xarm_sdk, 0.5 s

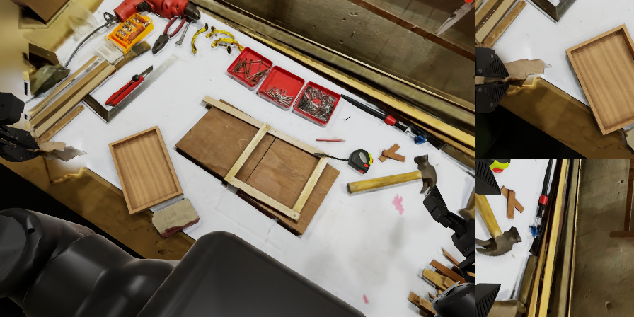R 477 -354 135, 78 19 -59, 23 -97 0, 108. L 61 542 187, 0 1 -100, -87 -49 0, 9. Camera 132 38 771, 24 14 -96, 50 -87 0
right.set_servo_cartesian([476.8, -353.9, 134.6, 179.8, -53.6, 13.6])
right.set_gripper_position(850)
left.set_servo_cartesian([61.4, 541.8, 186.7, 180.0, 0.4, -60.6])
left.set_gripper_position(70)

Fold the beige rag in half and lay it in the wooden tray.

left.set_servo_cartesian([78.9, 496.3, 189.9, 179.5, 0.8, -82.6])
left.set_gripper_position(0)
